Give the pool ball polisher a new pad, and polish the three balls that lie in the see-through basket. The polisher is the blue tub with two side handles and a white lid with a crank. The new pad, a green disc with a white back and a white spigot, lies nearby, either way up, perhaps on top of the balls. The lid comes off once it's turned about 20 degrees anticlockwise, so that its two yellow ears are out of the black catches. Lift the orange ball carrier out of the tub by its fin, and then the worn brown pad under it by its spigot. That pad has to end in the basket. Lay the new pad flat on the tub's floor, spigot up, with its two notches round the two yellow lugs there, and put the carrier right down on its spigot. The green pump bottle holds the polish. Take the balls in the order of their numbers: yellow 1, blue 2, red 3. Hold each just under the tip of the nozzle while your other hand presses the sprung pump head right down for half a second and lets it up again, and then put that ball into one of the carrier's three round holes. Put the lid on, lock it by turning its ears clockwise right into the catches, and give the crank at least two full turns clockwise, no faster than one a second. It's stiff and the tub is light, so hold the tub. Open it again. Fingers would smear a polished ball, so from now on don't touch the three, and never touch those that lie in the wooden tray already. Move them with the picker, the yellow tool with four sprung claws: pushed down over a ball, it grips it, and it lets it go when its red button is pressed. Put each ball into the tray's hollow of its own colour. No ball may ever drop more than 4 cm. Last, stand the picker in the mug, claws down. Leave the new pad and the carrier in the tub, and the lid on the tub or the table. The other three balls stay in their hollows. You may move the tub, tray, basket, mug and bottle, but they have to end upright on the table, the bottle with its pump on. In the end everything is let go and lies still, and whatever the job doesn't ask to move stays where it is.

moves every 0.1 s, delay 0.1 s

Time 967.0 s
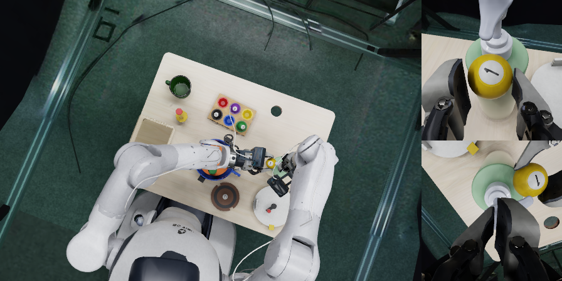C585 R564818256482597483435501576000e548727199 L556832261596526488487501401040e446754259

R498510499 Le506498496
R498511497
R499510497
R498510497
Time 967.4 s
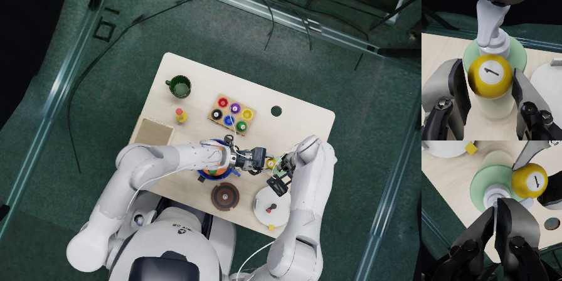C585 R564821257481597484436501576000e550728199 L556832261596526488487501401040e448754258

R498509498
R498509498
R499507498
R499506497
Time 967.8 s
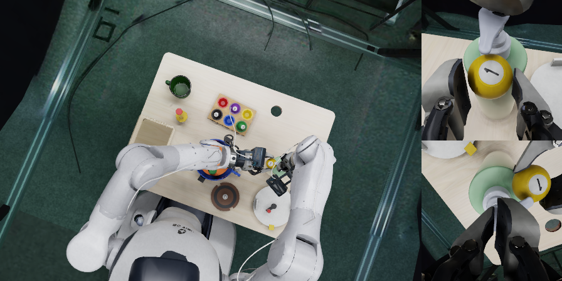C585 R564823257481597483436501576000e551728199 L556832261596526488487501401040e448754258

R498505497
R498505497
R499505498
R499504498
R499504497
R499505497
R498505497
R498505497
R499504498
R499504498
R499504498
R499502498
R499499498
R499492498
R499485498 L499500500
R500481499 L495500501
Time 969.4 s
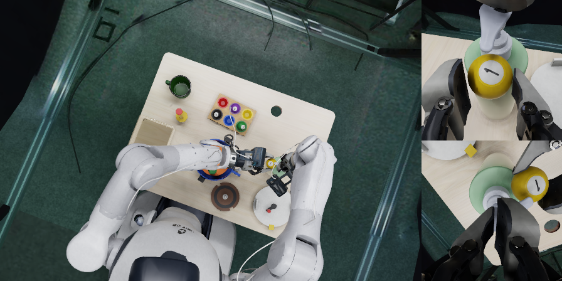C585 R563821256481597483435501576000e550728199 L556832261596526488487501401040e447754258

R501480499 L490500502
R502484499 L483501504
R503488500 L479501505500501501490
R502495499 L478501504502502505490
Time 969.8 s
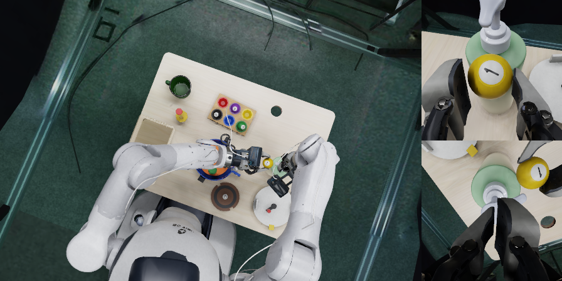C585 R563814256480597483435501576000e549726197 L552832261596526487487501401040e445752258

R502498499 L478500504505503508490
R502500498e504500497 L480498500507505512490
R502500498e504500497 L482498498508506515490
L484497494509507516490
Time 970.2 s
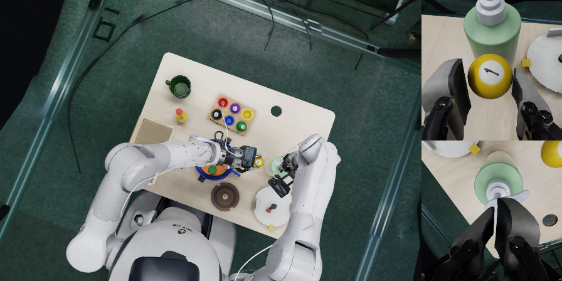C585 R563813256481597482435501576000e549726197 L544833262592537485482504402040e443745257

L485499491509508516490
L484501490509510515490
L483503491509511514490e498484490
L482506492509511513490e497489494
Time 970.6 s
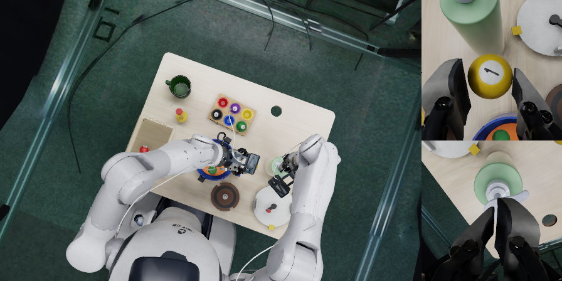C585 R563813256481597483435501576000e550726197 L537833259577561480467511406040e444733250

L483506491507511512490
L481509492507512512490
L480511494508513512490
L479513497509513512490e500498499
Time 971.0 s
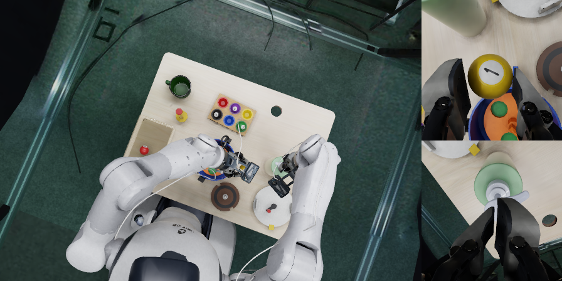C585 R563813256481597482435501576000e550726197 L529836255561575475449513415040e444730247

L479514498509513512490e498501502
L481513497507513510490
L480515497507513510490
L479517498508513511490
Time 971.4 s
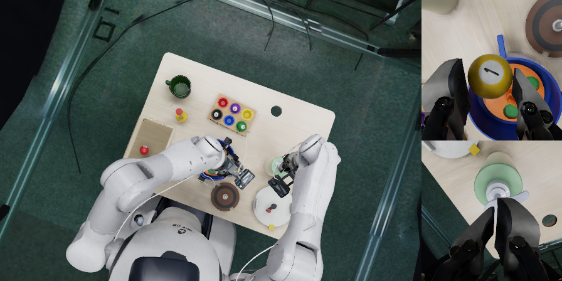C585 R563813256481597482435501576000e550726197 L520842254543587475432513428040e445729246

L478517500509514511490e500505504
L479516501509514510490e497506508
L482515498507513508490
L482516498508514509490
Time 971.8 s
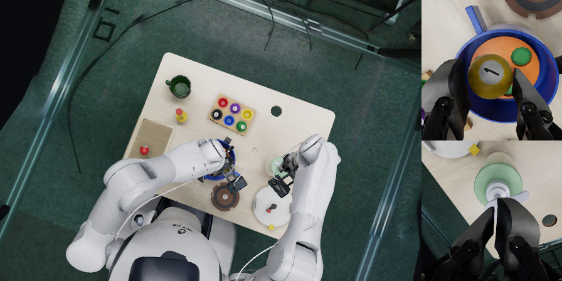C585 R563813256481597482435501576000e550726197 L511848254525595481417510445040e447731246

L481517498508514509490
L488511499505509506490e496507509
L489509501505508505490e492508513
L492508498504508503490
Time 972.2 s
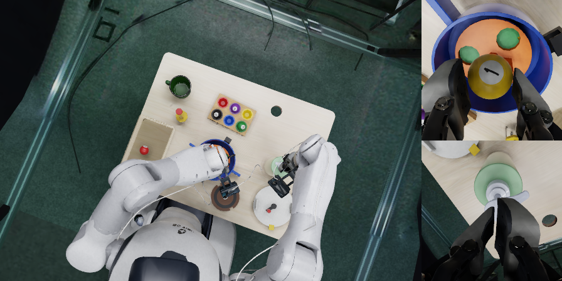C585 R563813256481597482435501576000e550726197 L505853255512598487409506459040e449732245

L491509497504508504490
L494507498503506503490
L495506499503506503490e497506507
L494506500503506503490e495507509
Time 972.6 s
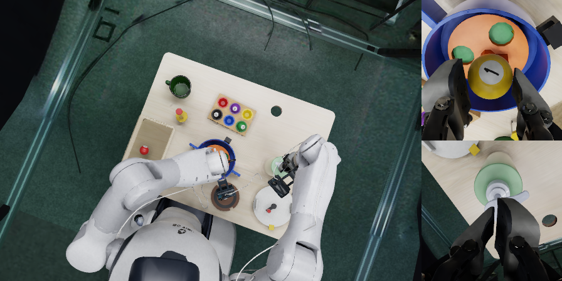C585 R563813256481597482435501576000e550726197 L502856255505600493405503470040e449734246

L496505497502505502490
L496505497503505502490
L496505498503505502490
L497504499503506502490e497505506
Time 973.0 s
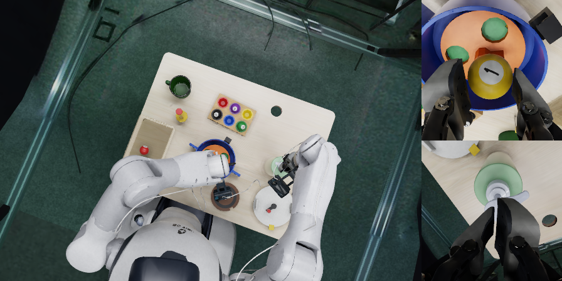C585 R563813256481597482435501576000e550726197 L500858255502600497403501477040e448736248

L498503500503506501490e496506507
L499503497501503500490
L499502498
hold
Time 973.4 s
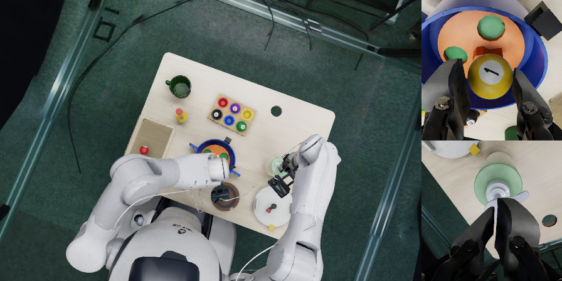C585 R563813256481597482435501576000e550726197 L499859255500600500401500483040e448737249

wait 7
L500505500
L500509500
L500519500
L500527501e503525512
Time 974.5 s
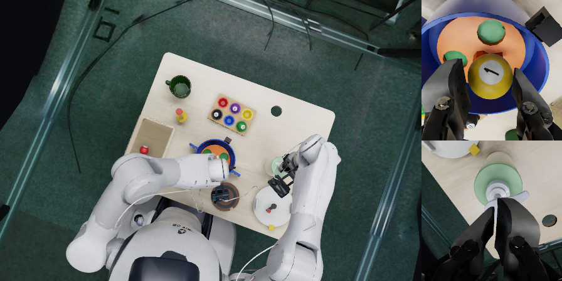C585 R563813256481597482435501576000e550726197 L500862255501600500401501483040e449739250

L498531500e502529514
L499530498
L500524499
L499519500
